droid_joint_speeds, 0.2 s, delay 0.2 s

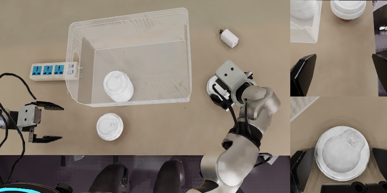R joints -59 -45 30 77 13 -1 68, 377 -247 21, 42 47 -77, 75 -66 0, 80. L joints -14 80 -8 -2 -36 8 -78, 220 207 96, 11 -70 -71, -99 -16 1, 81. Camera 155 -194 705, 24 24 -94, 11 -97 -22

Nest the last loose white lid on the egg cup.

[-0.05, 0.02, 0.02, 0.09, -0.02, -0.04, 0.01, 0.19, 0.00, 0.00, 0.00, 0.00, 0.00, 0.00, 0.00, 0.00]
